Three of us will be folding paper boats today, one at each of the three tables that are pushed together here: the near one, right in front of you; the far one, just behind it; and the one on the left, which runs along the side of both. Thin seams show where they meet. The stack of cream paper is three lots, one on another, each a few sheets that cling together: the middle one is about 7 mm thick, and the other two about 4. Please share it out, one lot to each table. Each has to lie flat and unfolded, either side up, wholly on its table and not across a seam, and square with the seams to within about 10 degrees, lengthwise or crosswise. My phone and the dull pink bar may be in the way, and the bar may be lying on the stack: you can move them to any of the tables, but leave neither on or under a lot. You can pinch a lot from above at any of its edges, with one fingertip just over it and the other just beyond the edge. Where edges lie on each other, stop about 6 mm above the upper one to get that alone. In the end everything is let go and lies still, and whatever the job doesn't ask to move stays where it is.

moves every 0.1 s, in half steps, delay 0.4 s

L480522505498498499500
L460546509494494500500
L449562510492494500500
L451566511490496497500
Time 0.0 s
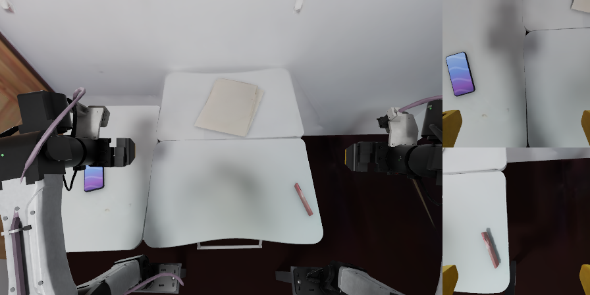C562 R591625303507585552600495496094 L429623317502590544600497502094

L451568511490498497500
L453566511492498498500
L453566511492498498500
L453566511491498495500
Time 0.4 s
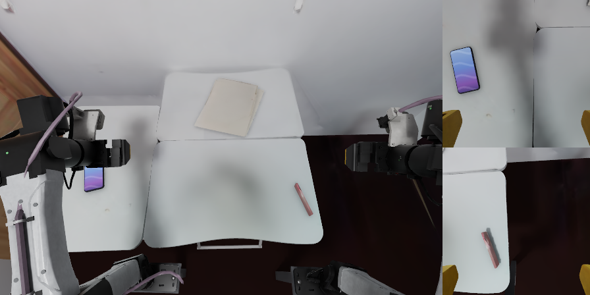C562 R591625303507585552600495496094 L421631318499591541600498508094

L453566511491498495500
L451568511491498495500
L451568511493498496500
L451568511493498496500
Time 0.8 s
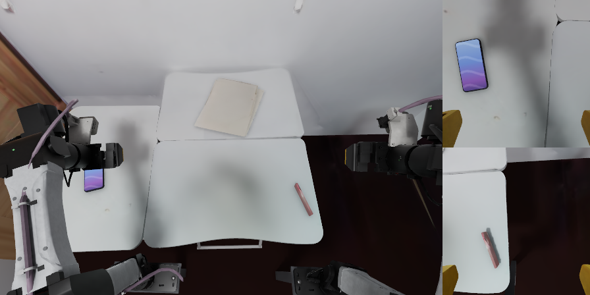C562 R591625303507585552600495496094 L411642320497593537599498514094

L453568511491498495500
L453570511491498495500
L453568511493498496500
L450570508493498496500
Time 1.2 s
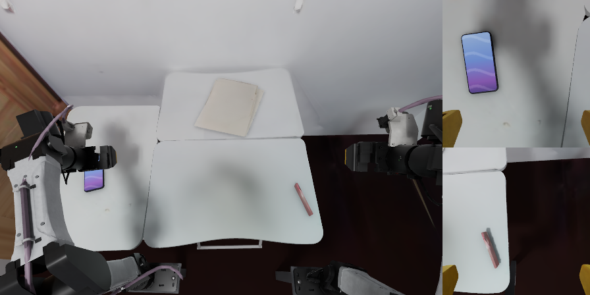C562 R591625303507585552600495496094 L401654322496595531598498519094

L450568506491496495500
L454566507491496495500
L469546506495498496500
L471534506496500499500
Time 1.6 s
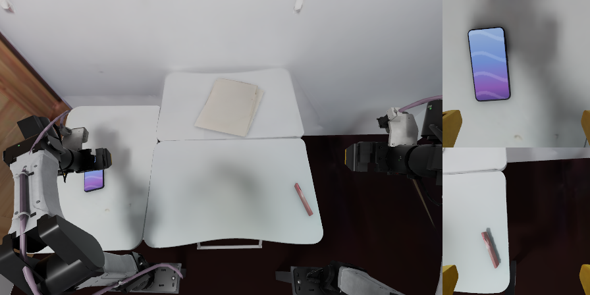C562 R591625303507585552600495496094 L392665325496596527597498523094

L471526508498500499500
L469528507
L468522509500500500500
L471512512
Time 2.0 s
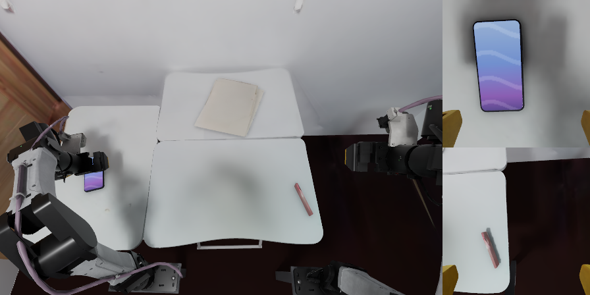C562 R591625303507585552600495496094 L387674325498597523596496526094

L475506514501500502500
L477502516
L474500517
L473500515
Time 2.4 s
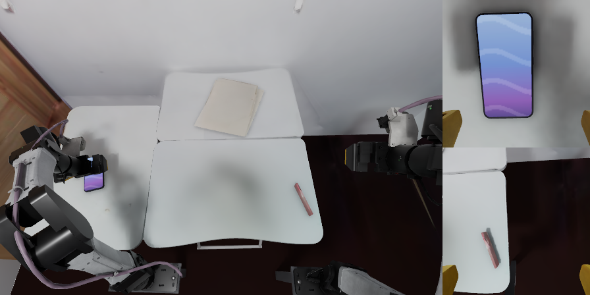C562 R591625303507585552600495496094 L384680324499598520596495528094

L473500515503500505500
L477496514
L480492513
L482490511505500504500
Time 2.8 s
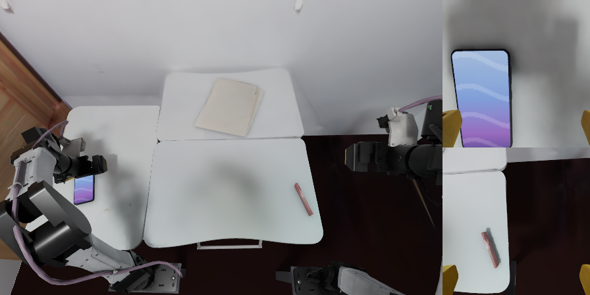C562 R591625303507585552600495496094 L382682325500598519596495528094

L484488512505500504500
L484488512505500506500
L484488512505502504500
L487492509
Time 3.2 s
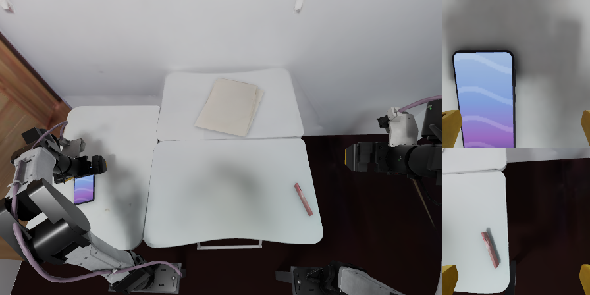C562 R591625303507585552600495496094 L381683325500598518596495529094

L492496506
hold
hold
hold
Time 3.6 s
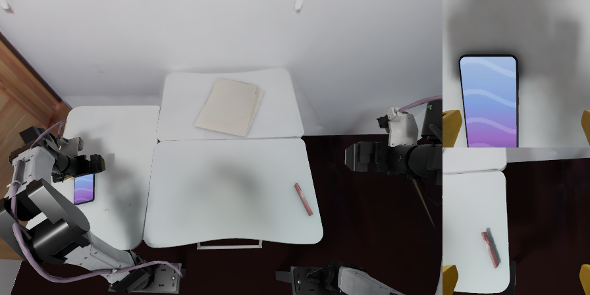C562 R591625303507585552600495496094 L379681326498598520596496529094

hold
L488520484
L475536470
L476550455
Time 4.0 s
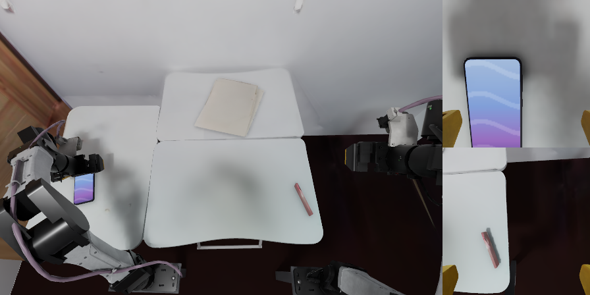C562 R591625303507585552600495496094 L379681327498598520596496528094

L496552455492500493500
L508554465492502491500
L512550474496502493500
L512552474496502493500
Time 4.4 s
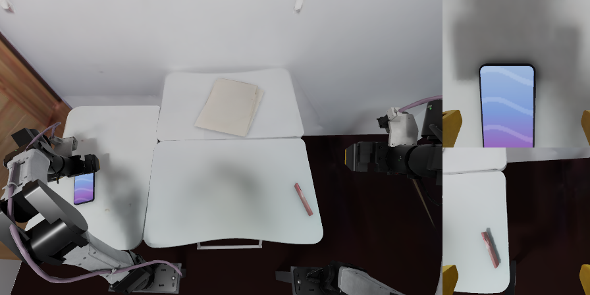C562 R591625303507585552600495496094 L373683325494597524596499529094

L514550473494502492500
L517544478494502492500
L517540478494500492500
L517536478496500493500
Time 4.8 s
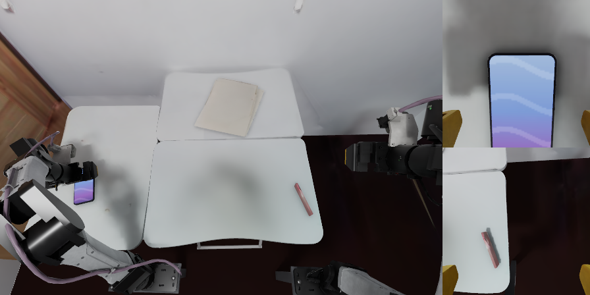C562 R591625303507585552600495496094 L371689322494597523596499529094

L515536477496500493500
L515538477494500492500
L518534480494500492500
L520528481494500492500
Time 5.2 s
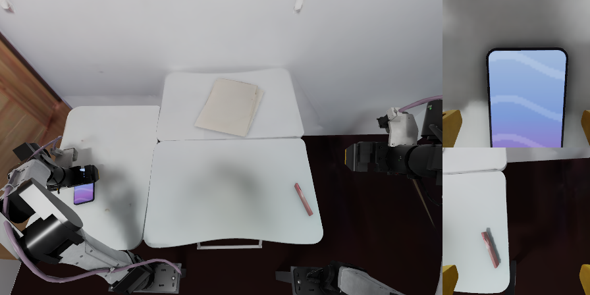C562 R591625303507585552600495496094 L371692321494597523596499528094

L520522481496500493500
L520520483496500493500
L520520483496500493500
L520518483496500493500
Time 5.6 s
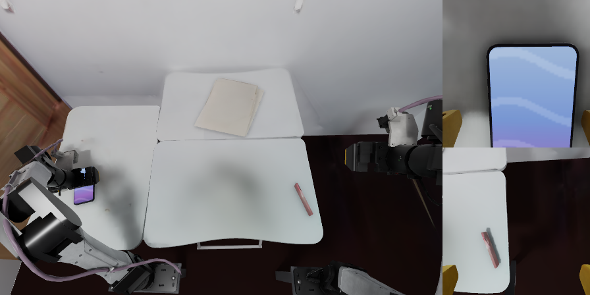C562 R591625303507585552600495496094 L370694321495597522596499528094

L515514486498500493500
L509508492
L505502497
hold
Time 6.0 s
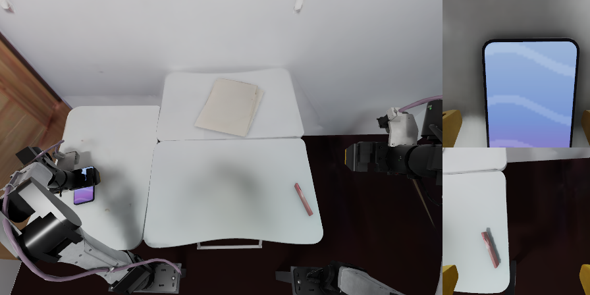C562 R591625303507585552600495496094 L372696319497598521596497528094

hold
L502500501500500500460
L502500501500500500460
L502500499500500500460
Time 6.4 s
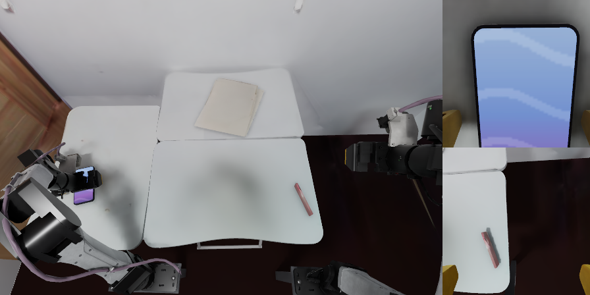C562 R591625303507585552600495496094 L372697319498598521596496529094

L502500499498500499460
L502500499498500499460
L502500501500500500460
hold
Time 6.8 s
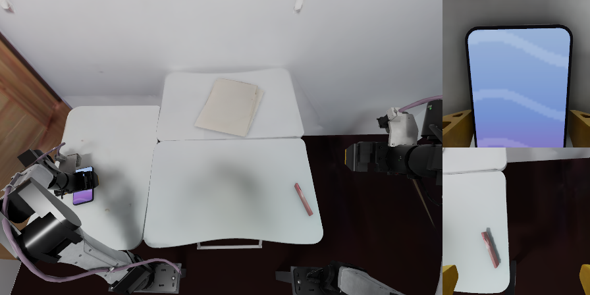C562 R591625303507585552600495496094 L372697319498598521596496528070

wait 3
L502472494
L501442488
L498432466
L480428455508500509490
L471432456511500514490
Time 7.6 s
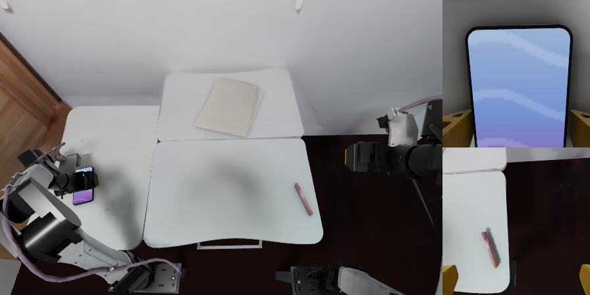C562 R591625303507585552600495496094 L372697318498598521596496528070

L482450441509504511490
L491470433506506508490
L491478433506506508490
L488490449506506508490
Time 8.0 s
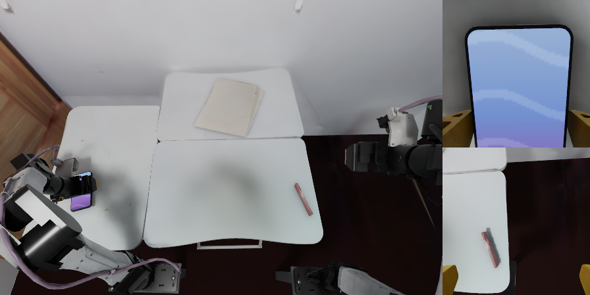C562 R591625303507585552600495496094 L373691309501598518595494531070

L489498466508506509490
L488504476508506509490
L487500480507506510490
L484490489507506510490
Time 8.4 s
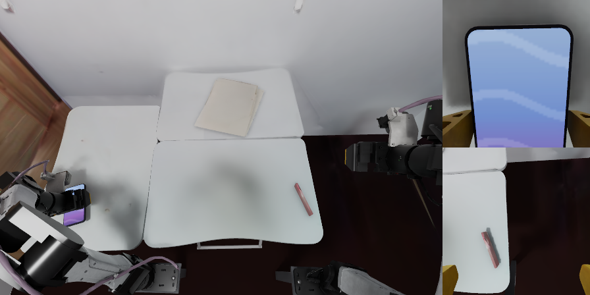C562 R591625303507585552600495496094 L374691296502598517595493531070

L484488499509504511490
L481490507509504511490
L483492508507502510490
L485494508506502508490
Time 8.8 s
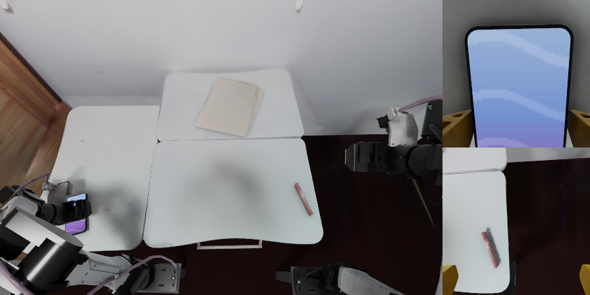C562 R591625303507585552600495496094 L375695291502598517595492530070

L486498506506502508490
L488504505504502507490
L491502504503500505490
L494500500
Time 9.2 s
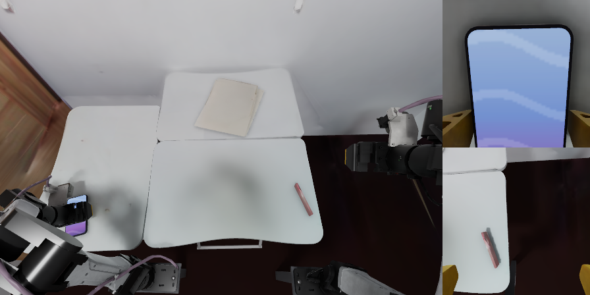C562 R591625303507585552600495496094 L374696292501598519595494529070

L494500500
L492500500501500502525
L492500500501500502525
L492500500501500502521
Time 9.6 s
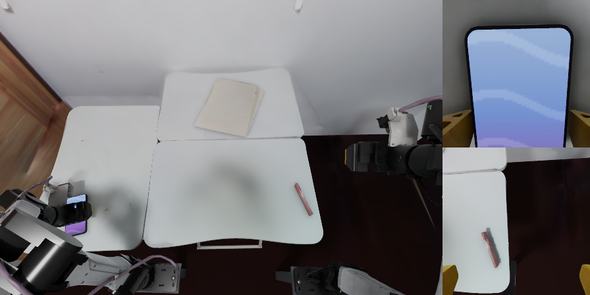C562 R591625303507585552600495496094 L373697292500598520596495529070

L494500498
L496500499
hold
hold
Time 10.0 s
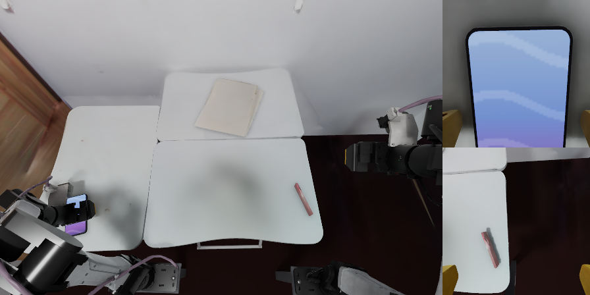C562 R591625303507585552600495496094 L373697292499598521596495529093

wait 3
L499468498
L499434496
L516404511503498503500
L520378537510494509500
L534396556514490510500
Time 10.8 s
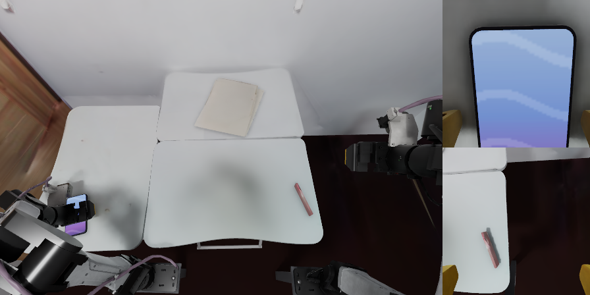C562 R591625303507585552600495496094 L374696291501598519596493529093

L547426566514486508500
L559452561512482501500
L551468540507482496500
L554476535506480493500
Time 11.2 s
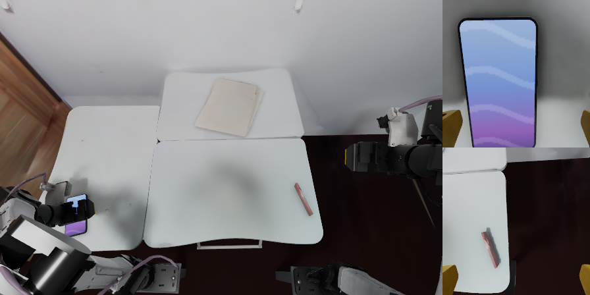C562 R591625303507585552600495496094 L380684294501598521596493528093

L564478538506480493500
L576476545506480493500
L554476535506482495500
L551478534506480495494
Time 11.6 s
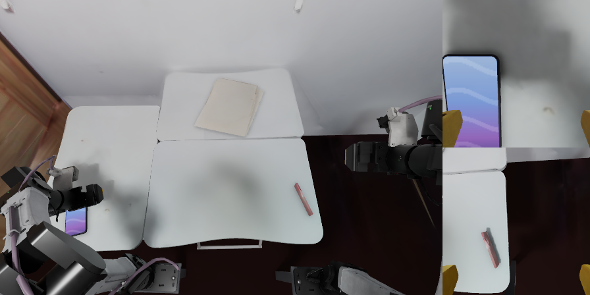C562 R591625303507585552600495496094 L389680302502597524594490532093

L558480536507480496494
L570476546507480496500
L551476532507480498500
L549478533507478498490
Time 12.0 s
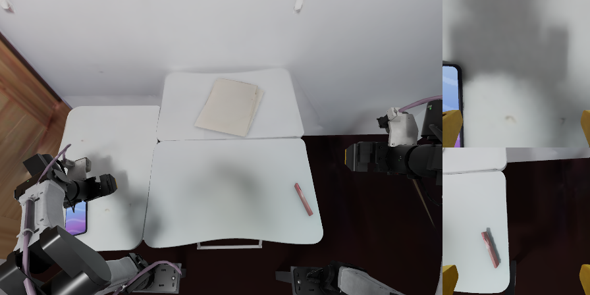C562 R591625303507585552600495496094 L398679307504597526592487536091

L553476539508478500490
L568474545509478498495
L549478531507480498500
L545476532507478498490
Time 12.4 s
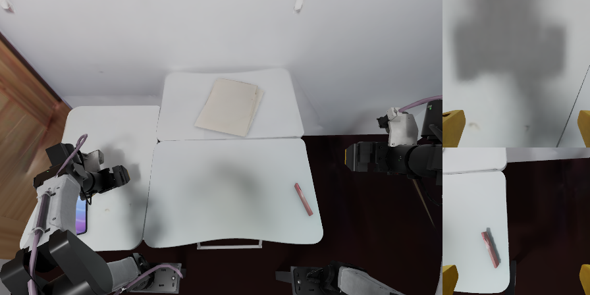C562 R591625303507585552600495496094 L409677315506596529590483540081

L550472542509478498490
L564468552511478499495
L543468544511480499500
L540466549511478499490
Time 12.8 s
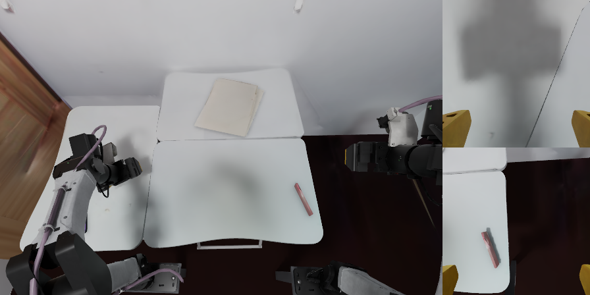C562 R591625303507585552600495496094 L420677320507595530588480544072

L546468555511478499490
L562466564513478498495
L544468550511480499500
L542468550511478499490
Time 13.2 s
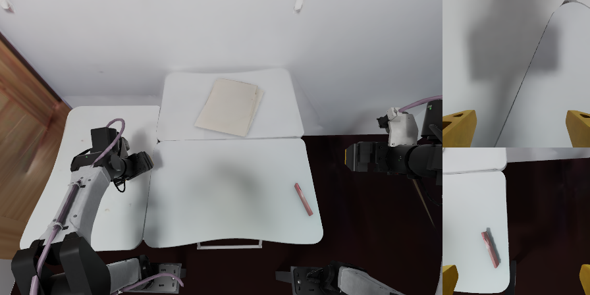C562 R591625303507585552600495496094 L430675325507594533585477548063

L548466556513478500490
L564466565513478498495
L546468551513480500500
L546468551513478500490
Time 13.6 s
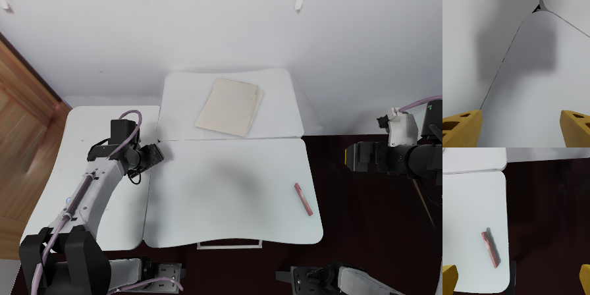C562 R591625303507585552600495496094 L438674330507593535582474551056

L551466554513478500490
L564464565513478498495
L547468551513480498500
L546468549513480498490
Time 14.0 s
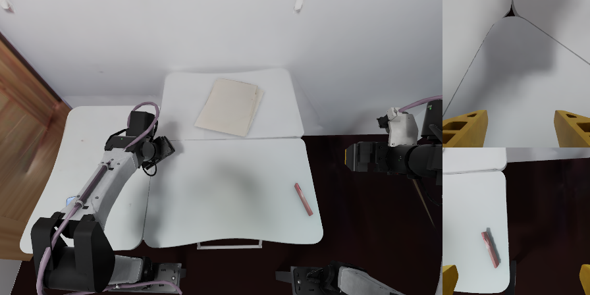C562 R591625303507585552600495496094 L447673336507592538579472555046

L553466553513480498490
L567464561515480498495
L550470548513482500500
L549470546511480499500
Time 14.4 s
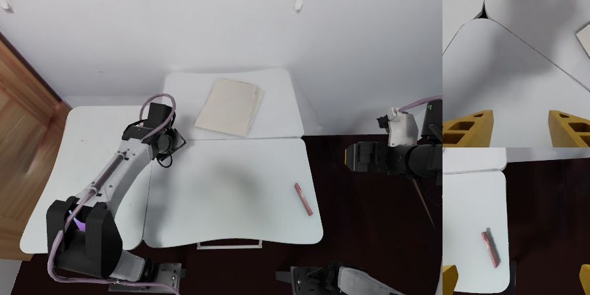C562 R591625303507585552600495496094 L458671344506591542575468558035

L552468551513478500500
L569466558515480498500
L550472542511482497500
L548472541511482499500
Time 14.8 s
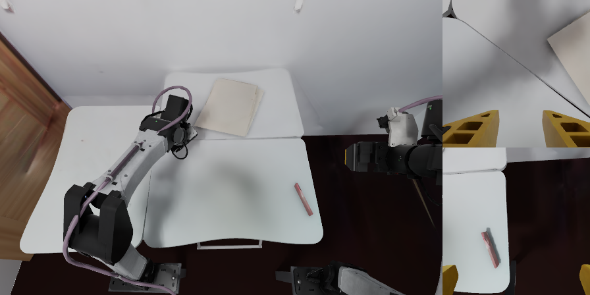C562 R591625303507585552600495496094 L467670350505590544572466561033

L552468549513480500500
L567466555515480498500
L555472541513482498500
L544474536511482499500
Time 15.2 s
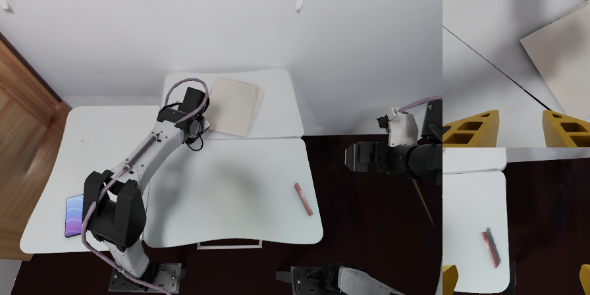C562 R591625303507585552600495496094 L476668356504588547568463564033

L534474535511484499500
L535474535513486500500
L532478526510488501500
L527478521508488500500
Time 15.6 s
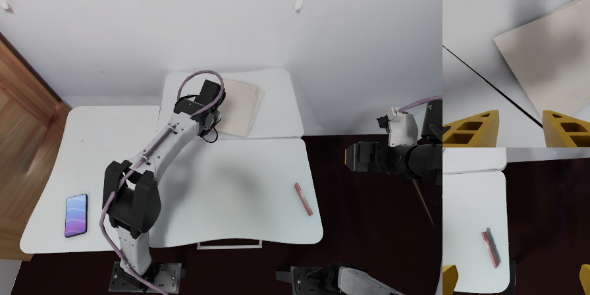C562 R591625303507585552600495496094 L487667363502586550563460566033

L523478519508490500500
L520478518510490501500
L520480516510490501500
L521482514508492500500
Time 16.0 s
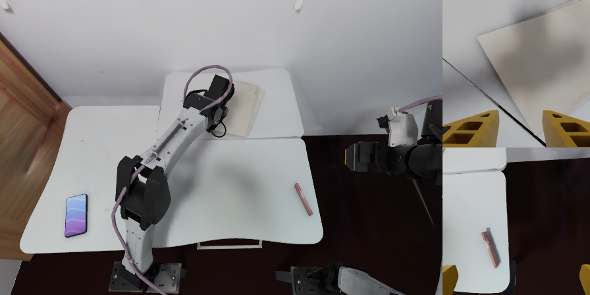C562 R591625303507585552600495496094 L491666366501585552561458567033

L521482514508492500500
L515482513506492500500
L510482509506492502500
L507482506506494502500
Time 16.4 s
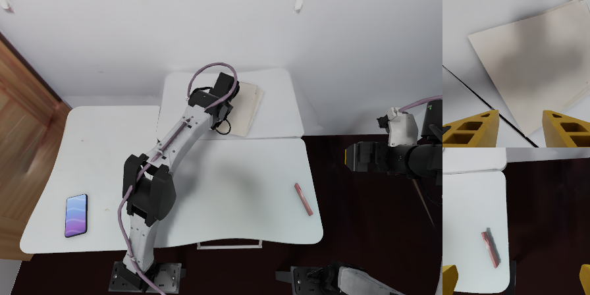C562 R591625303507585552600495496094 L494665368500584554559457568033

L507484506508494502500
L507484504508496502500
L507484504506496502500
L505486504506496502500
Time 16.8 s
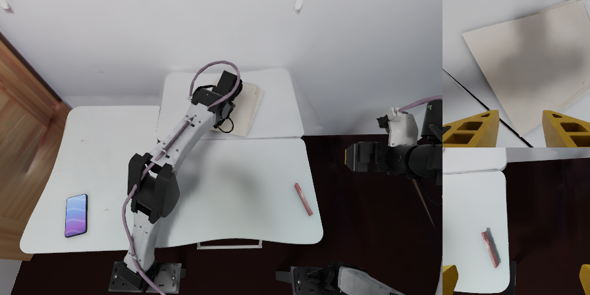C562 R591625303507585552600495496094 L495665369500584554559457568033

L501490502
hold
hold
hold
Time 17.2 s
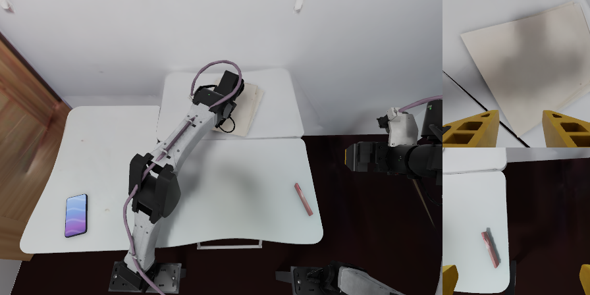C562 R591625303507585552600495496094 L496663369499583556558455568033

hold
hold
hold
L498532499498488499500
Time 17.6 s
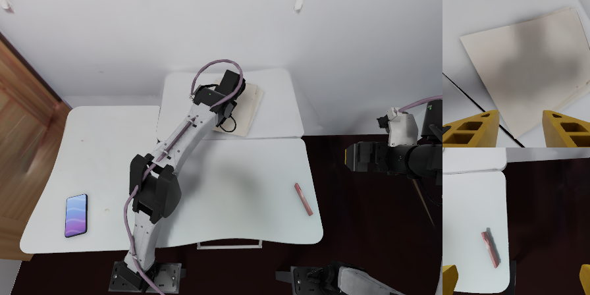C562 R591625303507585552600495496094 L496663370498583556557455568033

L496562499498472501500
L496560499498474501500
L494574498495468503500
L490576499498462501500
L489558501499468502500
L490556499500466500500
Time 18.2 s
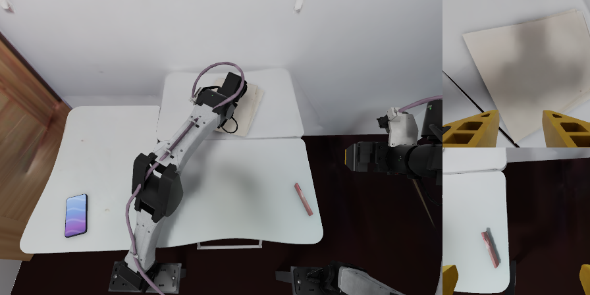C562 R591625303507585552600495496094 L497669369493583555552456573033

L491544502502468501500
L493542504502468499500
L495532503502476499500
L495528503502482499500
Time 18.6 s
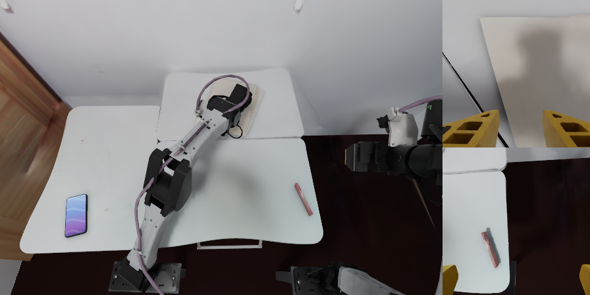C562 R591625303507585552600495496094 L496681368482585549540461583033

L497522503504488499500
L498522501502490501500
L496524499502492501500
L496526499500494500500
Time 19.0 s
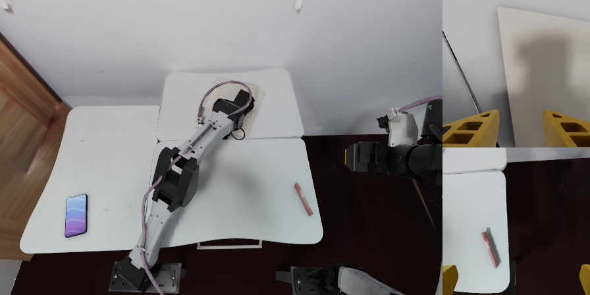C562 R591625303507585552600495496094 L496688368476585547530460587033

L496522499
L495528496498496501500
L493534496497494503500
L493532494497496503500
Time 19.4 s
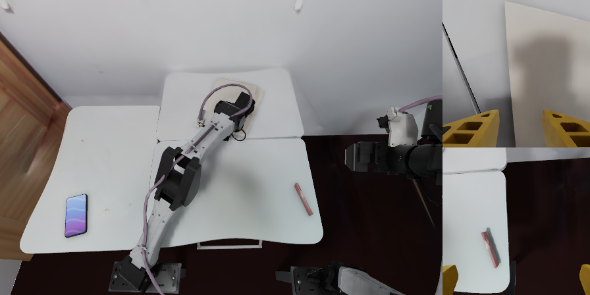C562 R591625303507585552600495496094 L497690368475585547527459587033

L495522496
L495512496
L495510496
L495510494
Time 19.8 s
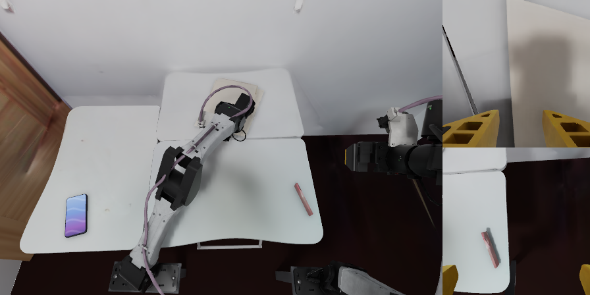C562 R591625303507585552600495496094 L496693368474585546525460588033

L493510494
L493510494
L495508494
hold
